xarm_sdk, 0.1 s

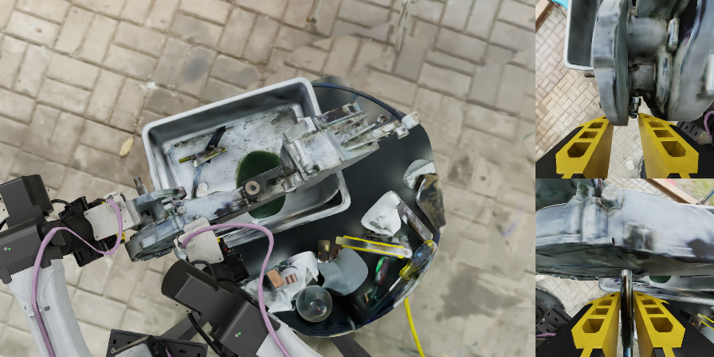R 240 157 223, 50 33 -80, 56 -83 1, 16. L 259 329 234, 28 -32 -91, -82 -57 -6, 30. Camera 241 48 1193, 14 2 -99, 15 -99 0
right.set_servo_cartesian([240.4, 156.9, 222.7, 179.6, -36.9, 34.5])
right.set_gripper_position(140)
left.set_servo_cartesian([259.1, 328.8, 234.2, -176.4, -24.8, -57.0])
left.set_gripper_position(269)

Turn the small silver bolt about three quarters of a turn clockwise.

right.set_servo_cartesian([238.0, 155.3, 215.9, 179.7, -35.4, 34.9])
right.set_gripper_position(0)
left.set_servo_cartesian([267.2, 338.0, 220.2, -169.3, -21.2, -61.4])
left.set_gripper_position(214)
